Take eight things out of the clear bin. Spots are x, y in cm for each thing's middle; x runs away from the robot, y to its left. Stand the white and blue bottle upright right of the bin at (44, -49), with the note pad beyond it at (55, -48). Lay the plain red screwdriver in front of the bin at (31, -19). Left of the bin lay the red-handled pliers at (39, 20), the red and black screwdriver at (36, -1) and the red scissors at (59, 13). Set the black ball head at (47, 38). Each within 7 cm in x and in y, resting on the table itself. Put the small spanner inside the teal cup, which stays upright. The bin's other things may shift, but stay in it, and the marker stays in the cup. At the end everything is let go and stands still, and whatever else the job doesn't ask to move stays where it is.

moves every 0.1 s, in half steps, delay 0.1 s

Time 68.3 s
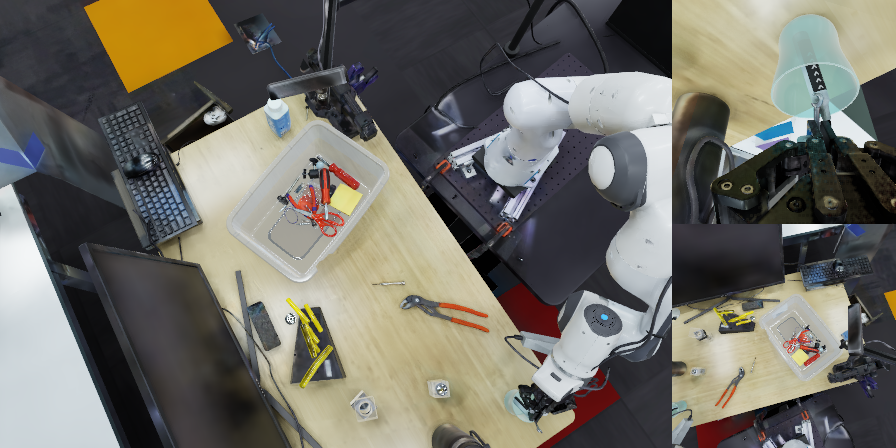C574 R614790213488580442598500479006e626662321

R501532522
R501528522
R501524522
R501520520
R501516518
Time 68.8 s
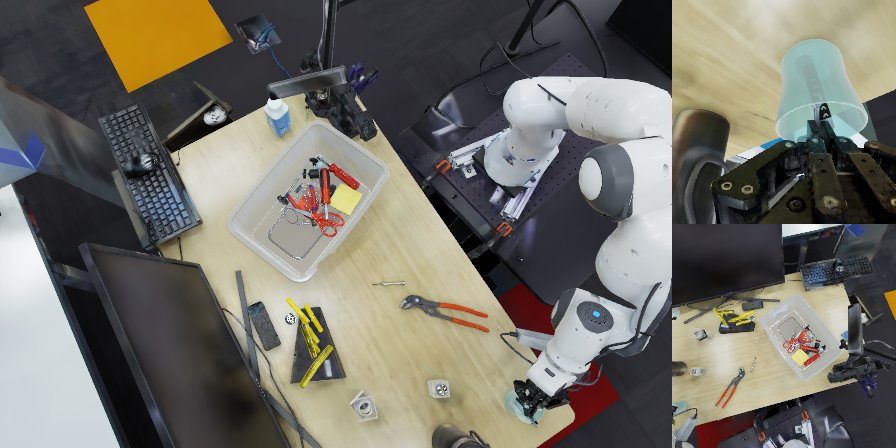C574 R614796215488580442598500479006e624666318

R503516518
R503516518
R503516520
R501512518e506502498
R499508516e506498500
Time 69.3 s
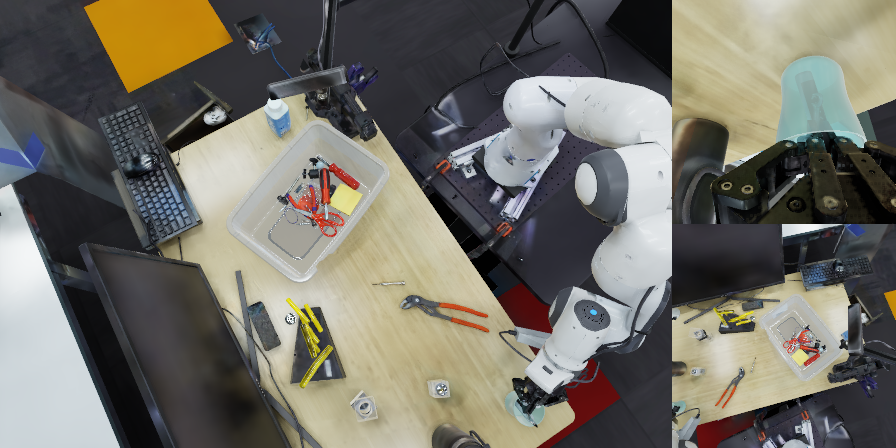C574 R615799216488580442598500479006e623668316

R497502516
R495500514
R499498514500504500514
R499498514500504500508
R499498512500502502508
